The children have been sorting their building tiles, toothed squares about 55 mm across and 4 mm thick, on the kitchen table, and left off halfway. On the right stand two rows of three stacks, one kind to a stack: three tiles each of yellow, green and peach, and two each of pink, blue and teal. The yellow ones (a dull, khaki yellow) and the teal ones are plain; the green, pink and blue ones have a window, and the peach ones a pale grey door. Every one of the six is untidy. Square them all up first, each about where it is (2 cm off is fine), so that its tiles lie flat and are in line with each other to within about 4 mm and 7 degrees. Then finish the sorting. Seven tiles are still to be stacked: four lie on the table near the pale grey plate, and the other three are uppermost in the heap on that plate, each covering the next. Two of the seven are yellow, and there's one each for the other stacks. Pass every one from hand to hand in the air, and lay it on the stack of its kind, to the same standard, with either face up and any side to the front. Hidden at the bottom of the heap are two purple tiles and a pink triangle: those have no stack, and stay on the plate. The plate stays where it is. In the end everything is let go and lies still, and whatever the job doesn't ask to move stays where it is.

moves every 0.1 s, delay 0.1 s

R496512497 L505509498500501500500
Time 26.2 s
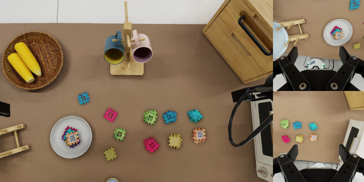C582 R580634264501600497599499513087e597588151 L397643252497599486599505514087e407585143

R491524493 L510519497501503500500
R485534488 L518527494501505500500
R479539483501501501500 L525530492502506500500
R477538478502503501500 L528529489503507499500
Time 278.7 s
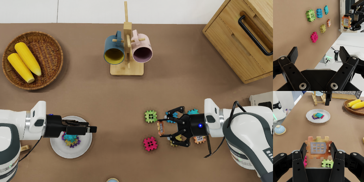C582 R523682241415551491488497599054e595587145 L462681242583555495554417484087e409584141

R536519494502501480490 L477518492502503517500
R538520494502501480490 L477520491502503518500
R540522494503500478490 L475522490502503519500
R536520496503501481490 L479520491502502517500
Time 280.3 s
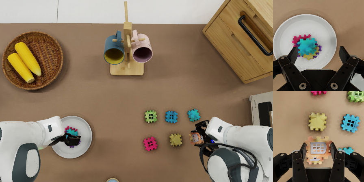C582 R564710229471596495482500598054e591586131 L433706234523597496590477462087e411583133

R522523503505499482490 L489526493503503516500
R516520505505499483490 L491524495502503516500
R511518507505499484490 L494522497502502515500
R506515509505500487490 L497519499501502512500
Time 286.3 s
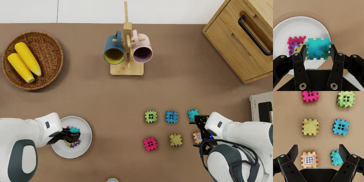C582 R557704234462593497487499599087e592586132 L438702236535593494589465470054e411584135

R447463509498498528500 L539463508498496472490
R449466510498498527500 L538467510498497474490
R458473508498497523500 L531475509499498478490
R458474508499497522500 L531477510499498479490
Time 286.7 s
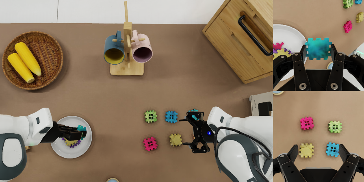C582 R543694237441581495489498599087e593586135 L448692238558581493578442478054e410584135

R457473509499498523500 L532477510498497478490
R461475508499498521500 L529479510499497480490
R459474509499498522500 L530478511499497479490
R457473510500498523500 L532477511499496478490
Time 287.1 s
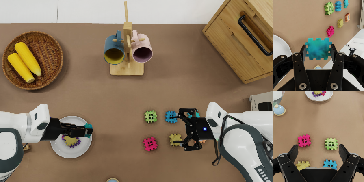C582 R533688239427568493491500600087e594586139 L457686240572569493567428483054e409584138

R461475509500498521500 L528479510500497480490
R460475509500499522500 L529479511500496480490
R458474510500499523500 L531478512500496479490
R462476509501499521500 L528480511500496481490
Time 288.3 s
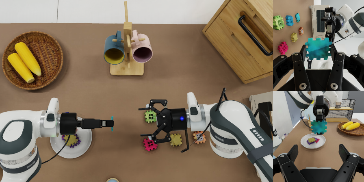C582 R500672247402520493494503600087e594591157 L482671246598519500519402499054e409586150

R475485507502500517500 L517492508501495486490
R479487506503501515500 L514493507501495488490
R482488505503501513500 L511494506502496490490
R484489503504501509500 L510495505503496493490
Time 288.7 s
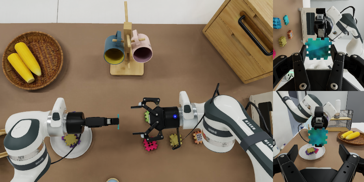C582 R493670248400507493494504600087e594593163 L487669248600506503506400502054e410588154

R485489502504501507500 L509496504503497495490
R485489502504500505500 L509496504503497497490
R485489502504500504500 L509496504503498498490
R488491502504501504500 L507497504503498498490
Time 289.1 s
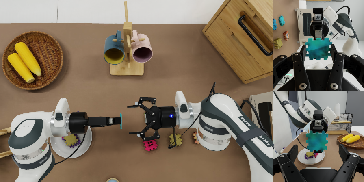C582 R490669248400503493493504600087e594595166 L490668248600502504502400503054e410588155

R490492502504501503500 L505498504503497499490
R493494502504501503500 L503499505503497499490
R494494502504501503500 L502499505503497499490
R495495502504502503500 L502499505503497499490
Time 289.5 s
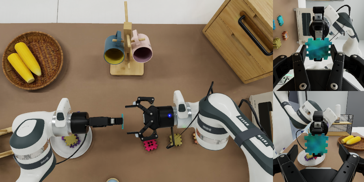C582 R489669249400502493493504600087e594595166 L491668248600502503502400503054e410588155

R495495502504501502500 L502499505503497499490
R495495501504501502500 L502499505503497499490
R495495501504501502500 L502499505503497499490
R495495501504501502500 L502500503503498499490
R495495501504501502500 L501502502
R495495501504501502500 L499502501
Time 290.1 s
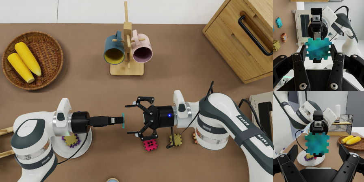C582 R489669249400502493493504600087e594595166 L491667249600500505500400501054e411588156

R496496501503501502500 L498502501
R497497501 L498501501
L498501501
L498501501
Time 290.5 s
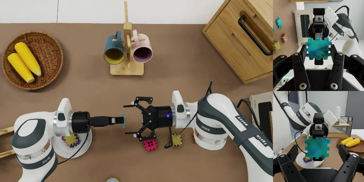C582 R487667249400500493493501600087e593595166 L491667249600500505500400500054e411589156

R501500502
R501500501
hold
hold
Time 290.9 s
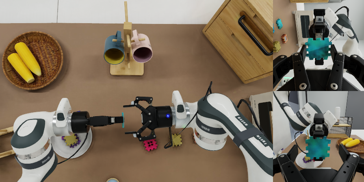C582 R487667249400500493493501600087e593595166 L491667249600500505500400500054e411589156

hold
hold
hold
hold
hold
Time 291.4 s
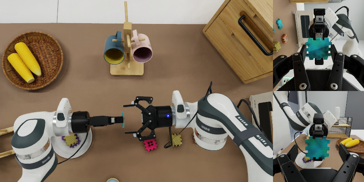C582 R487667249400500494494501600087e593595166 L491668249600500505500400500054e411589156

hold
hold
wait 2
R501500500500500500460
R501500500500500500460
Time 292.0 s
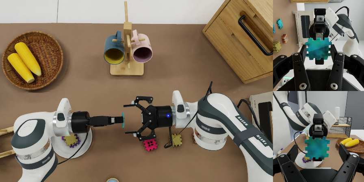C582 R487667249400500494494500600086e593595166 L491668249600500506500400500054e411589156

R501500499500500500460
R500500499500500500474
R500499500500500500490 L502499498
R500499500500500500491 L502499497
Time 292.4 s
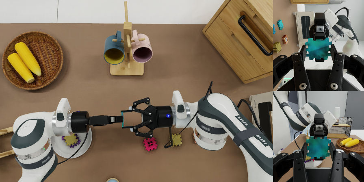C582 R488668249400500494494501600051e593595166 L491668250600500506500400500054e411589156

R500499500500500500491 L502499497
R500499500500500500491 L502499497
L502499497
L502499497
L502499497
L502499497
L502499497
L502499497
L502499497
L502499497
L502499497
L502499497
L502499497
L502499498
L502499498499501500533
L502499498499501500533
L502499498499501500533
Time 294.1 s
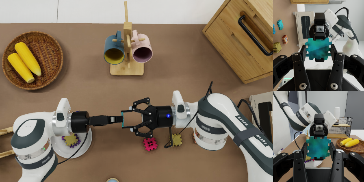C582 R488667249400500494494501600051e593595166 L491668250600500506500400500060e411589156

L498499500499500500522
L493499503499499500510
L492500505
L492500505
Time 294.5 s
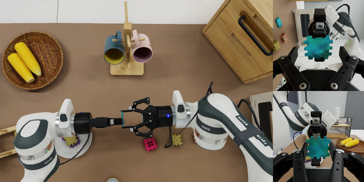C582 R488667249400500494494500600051e593595166 L493668248600500504500400500087e411589156

L492500505
L492500505
L492500505
L492500505
L493500504
R510503500501500497490 L488501500499499504500
R520505500501499494490 L482503497498499507500
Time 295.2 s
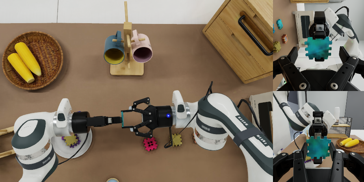C582 R488667249400500494494500600051e593595166 L491668249600501506501400500087e411588155

R534511501503498487490 L473507494496497513500
R544517500503498481490 L466511491495496518500
R540515499502499482490 L472509491496496517500
R540516498501499481490 L472510489496496518500
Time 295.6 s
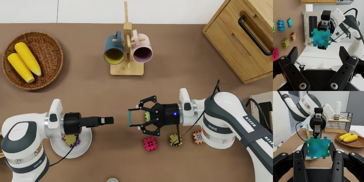C582 R495670251401510493492497600051e594594164 L483671249599512507512401503087e410587151

R542520496501498479490 L471513487495495520500
R536520495500498481490 L476513489495496517500
R538522496501499480490 L474514488495496518500
R541524497501499479490 L471516488495495520500
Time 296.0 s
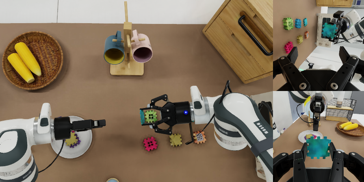C582 R506674251404527491489495599051e595592159 L474674246595530510529405508087e409584141

R536522496501499482490 L476514490496496517500
R539522497501499481490 L475515489496496518500
R542525497501499479490 L473518488495496519500
R536523497501499481490 L477516490496496517500
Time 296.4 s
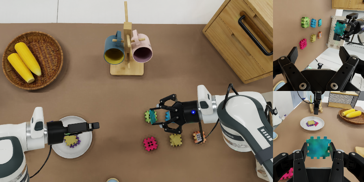C582 R516679251411544490486494599051e596590156 L466679243587547511546412514087e409583134

R538523498501500480490 L476517489496496518500
R541526498502499479490 L475519488496496520500
R536523497501500482490 L480516490496496517500
R538524498502500481490 L478517489496496518500
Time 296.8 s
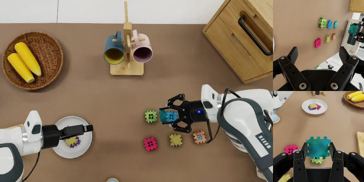C582 R526685252421560490482493598051e596590154 L457685240577563512560423520087e410583129

R542527498502500479490 L476520489496496519500
R536524497502500482490 L479518491496497517500
R537525497502500481490 L479520490496496518500
R540527498502499479490 L476522490496496520500
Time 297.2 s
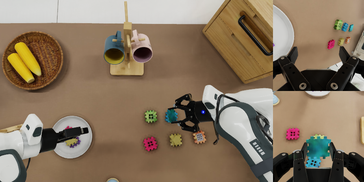C582 R536692253433574491479493598051e596589153 L450691237564576511572436526087e411583125

R535524498502500482490 L481519491497497517500
R536526498502500481490 L480520491496497517500
R539529498503500480490 L478523491496496519500
R534525497502500482490 L482520493497497517500
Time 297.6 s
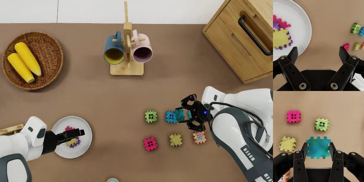C582 R546699253447585492476494597051e596589152 L442697234548587509582451531087e412583123

R534528497502500481490 L482523492497497518500
R536531498503500480490 L481525492496496519500
R530527498503500483490 L484522493497497516500
R528531498503499482490 L485525494497497517500
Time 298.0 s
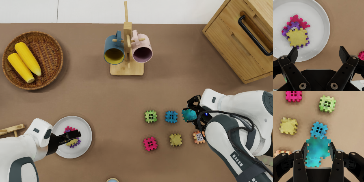C582 R556706253464593494473495596051e596589152 L435704231531595506588469536087e414583123

R528533499503499481490 L485528496496497518500
R525532500502500483490 L488527497496497516500
R520532501502500483490 L493526500496497515500
R517530501503500484490 L496525502496498514500
